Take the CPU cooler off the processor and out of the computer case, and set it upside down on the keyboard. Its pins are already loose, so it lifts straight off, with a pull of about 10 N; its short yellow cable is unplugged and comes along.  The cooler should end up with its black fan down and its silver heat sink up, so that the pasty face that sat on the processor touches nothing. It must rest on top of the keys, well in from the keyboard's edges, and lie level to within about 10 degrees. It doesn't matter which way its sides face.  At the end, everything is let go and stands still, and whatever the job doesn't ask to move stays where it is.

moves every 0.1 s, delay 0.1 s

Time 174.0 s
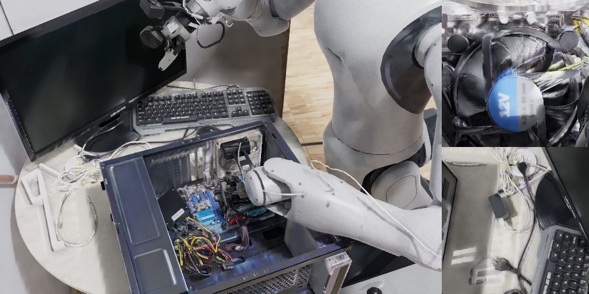C545 R447653479426558467458499591121e532661553 L506720430480577561594499533094e586656350

L497493503
L497492503
Re495483516 L497491503
Re495480519 L497490503
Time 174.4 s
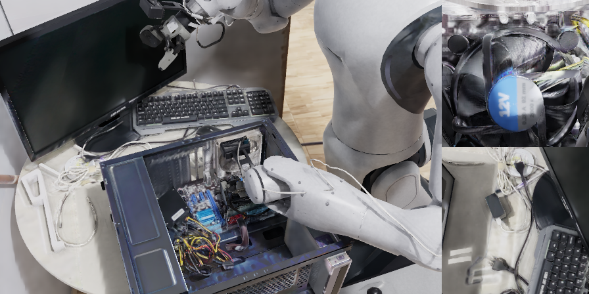C545 R447652478426558467458499591121e531659554 L506719430480578560594499533094e585656350

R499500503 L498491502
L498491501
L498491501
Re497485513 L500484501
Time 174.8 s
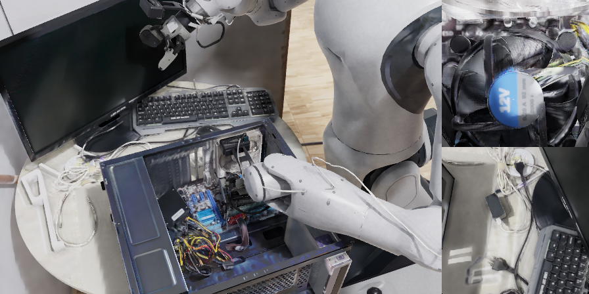C545 R447652479426558467458498591121e530655558 L506717429479577560594500533093e585655349

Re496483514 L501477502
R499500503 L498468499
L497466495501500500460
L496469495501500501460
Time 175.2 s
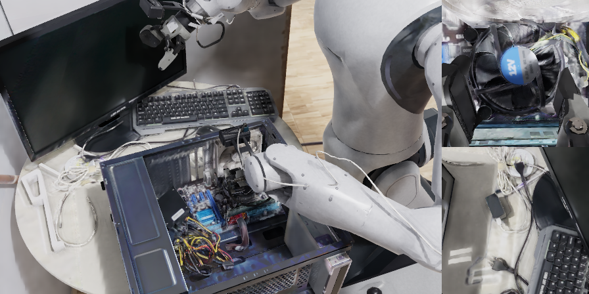C545 R447652479426558467458498591121e529651561 L505707429479577561594499533054e585653346

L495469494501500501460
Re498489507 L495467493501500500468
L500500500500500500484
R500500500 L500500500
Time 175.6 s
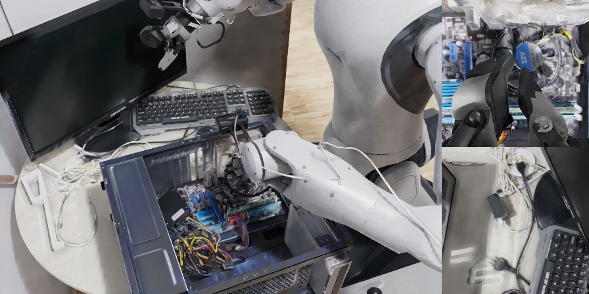C545 R447653479426558467458499591121e529650562 L503696425478576561594500534001e583649343

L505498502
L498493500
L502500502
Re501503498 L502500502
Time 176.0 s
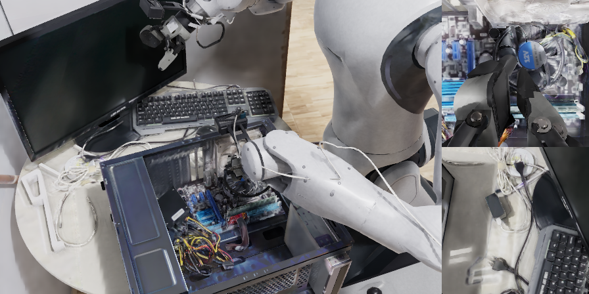C545 R447653479426558467458498591121e528649562 L503695425479577561594500534000e583649343

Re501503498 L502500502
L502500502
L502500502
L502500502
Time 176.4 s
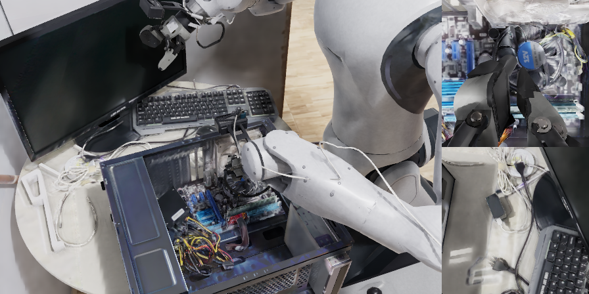C545 R447652479426558467458498591121e528650562 L503695425479577561594500533000e583649343

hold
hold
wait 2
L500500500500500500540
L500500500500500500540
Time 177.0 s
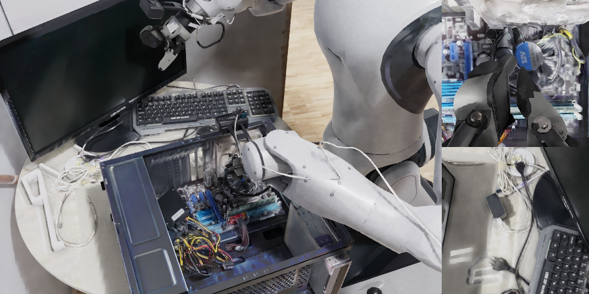C545 R447653479426558467458498591121e528650562 L504695426479576561594499533005e583649343

L500500500500500500540
L500500500500500500540
L500500500500500500540
L500500500500500500540
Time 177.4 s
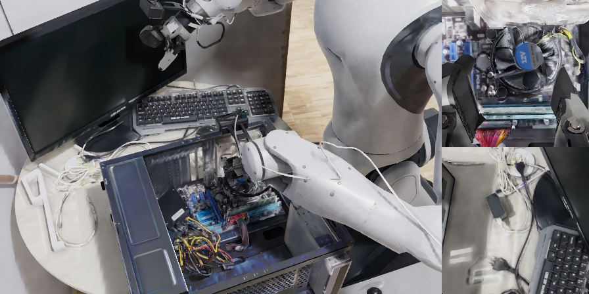C545 R447653479426558467458498591121e528650562 L504695426479577561594499533063e583649343

L500500500500500500540
L500500500500500500528
L500500500500500500513
hold
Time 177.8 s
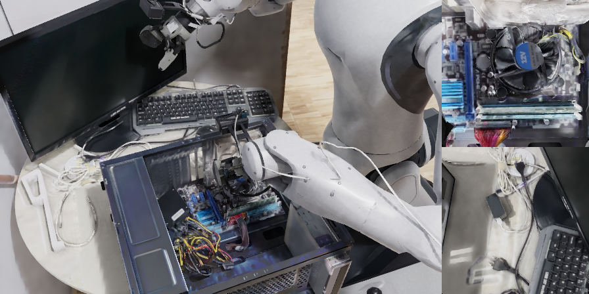C545 R447653479426558467458498591121e528650562 L504695426479577561594499533111e583649343

hold
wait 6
L500511503502500502500
L501520506503501503500
L504523506502501502500
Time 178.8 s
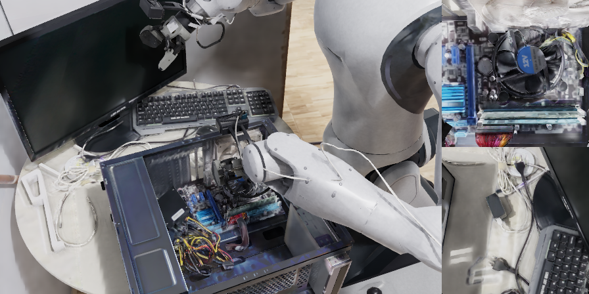C545 R447653479426558467458498591121e528650562 L503698426477575562594501533112e584649344

L503518506502500502493
L503515504501500502493
L502512503501501501495
L501509503
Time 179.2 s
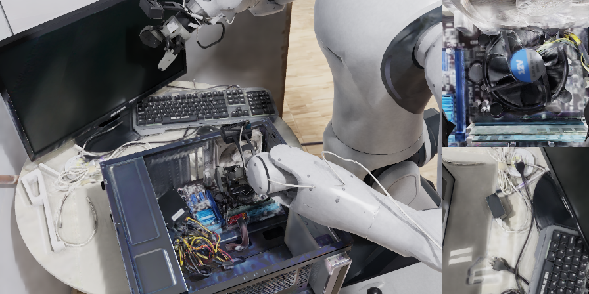C545 R447653479426558467458498591121e528650562 L504704428475573564595503532106e587652345

L500508502501500501500
L501507503
L502508502
L501507502501500501500
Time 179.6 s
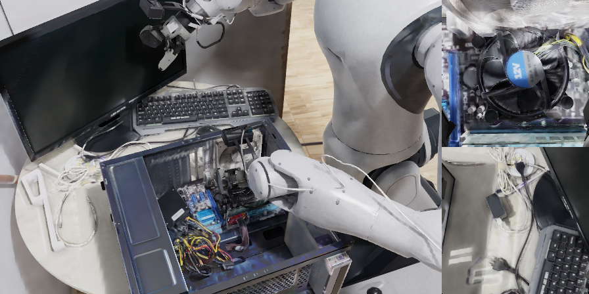C545 R447653479426558467458498591121e528650562 L505707429475571565595504532106e588653346

L501506502
L501504501e498498498
Le497497498
L499501498
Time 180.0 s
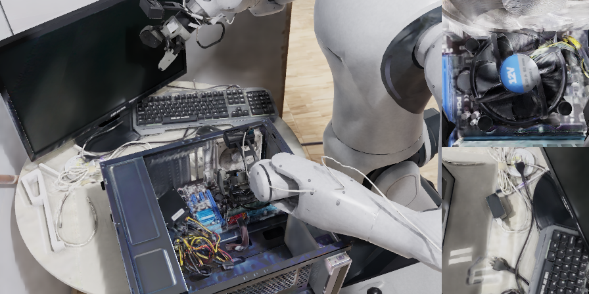C545 R447653479426558467458498591121e528650562 L505709430474570566595504532106e588654346

L499500499
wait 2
L498509502
L497516504
L500513504
